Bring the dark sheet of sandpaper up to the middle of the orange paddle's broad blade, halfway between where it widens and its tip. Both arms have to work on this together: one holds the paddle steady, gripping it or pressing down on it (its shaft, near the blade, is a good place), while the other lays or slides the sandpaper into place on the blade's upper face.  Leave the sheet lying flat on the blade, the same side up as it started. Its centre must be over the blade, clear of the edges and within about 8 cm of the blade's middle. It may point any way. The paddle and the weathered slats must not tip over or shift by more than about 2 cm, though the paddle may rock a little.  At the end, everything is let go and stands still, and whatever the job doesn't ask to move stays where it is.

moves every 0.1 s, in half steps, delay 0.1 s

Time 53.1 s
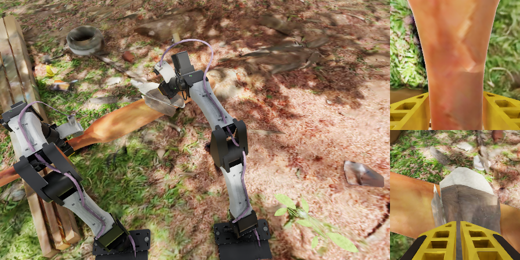C554 R456666424436562546560503580003 L375689369508597521561512421047

R444540516
R451536519500500500500
R458534518
R462532519
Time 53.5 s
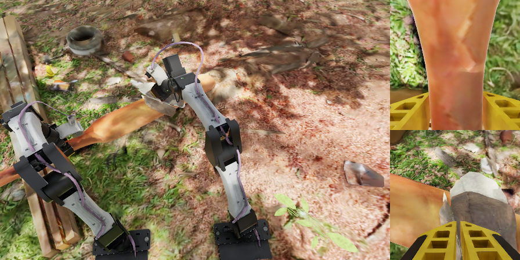C554 R450669424436562545558502581003 L375689369508597521561512421047

R465532516500502500496
R465532516
R466534514
R465534516
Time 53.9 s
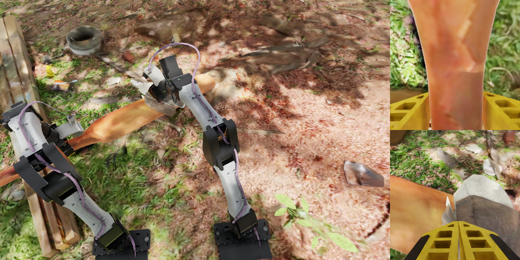C554 R447670424435562544558502582000 L375689369508597521561512421047

R470534516
R474530517
R478528517
R481526516
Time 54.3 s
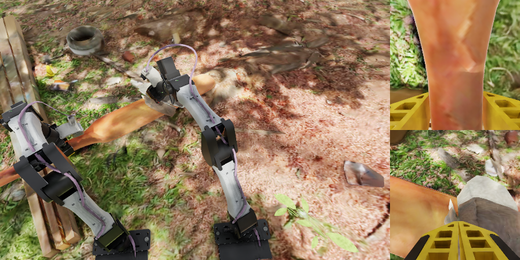C554 R445671424435562544558502582000 L375689369508597521561512421047

R483526517
R481526514
R481526514
R481526514
R481526514
R483526515
R481526514
R481526514
R481526514
R481528514
R481526514
R481526514
R481526514
R481528514
R481526514
R481526514
R481528514
R481528514
R481528514
R481528514
R481528514
R481528514
R481534516
R478538517
R481542516
